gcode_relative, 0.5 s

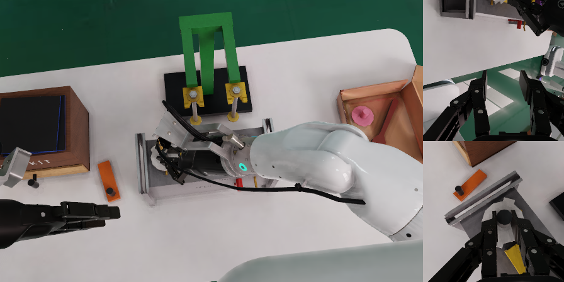R 524 103 170, 30 57 -76, 88 -48 -2, 18. L 384 197 278, 12 -68 -72, 13 -71 69, 43. Camera 253 27 980, 34 -3 -94, -8 -100 0

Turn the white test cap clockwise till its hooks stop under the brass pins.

T1 G91 G1 X-0.2 Y0.4 Z-0.1 A0.0 B0.0 C0.0 S34.3
T2 G91 G1 X20.2 Y-6.5 Z-10.5 A2.2 B-10.3 C-7.6 S37.9
